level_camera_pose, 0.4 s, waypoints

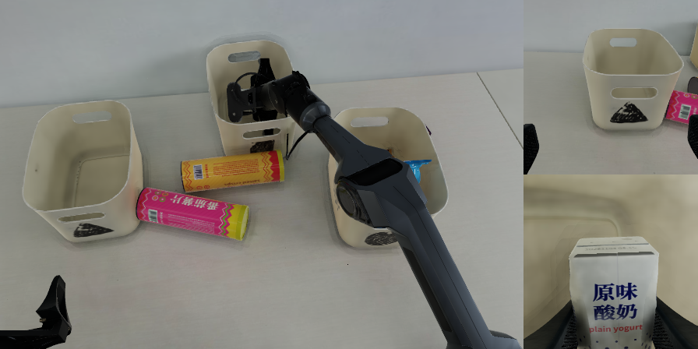R -14 673 684, -29 71 64, -5 -68 73, 48. L -333 537 178, -14 29 95, 98 -7 16, 105. Camera 728, 0 82 57, 100 0 0
R496668421471571564495432573048 L417634295486529595598493516105

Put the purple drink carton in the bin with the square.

R496668421471571564495432573065
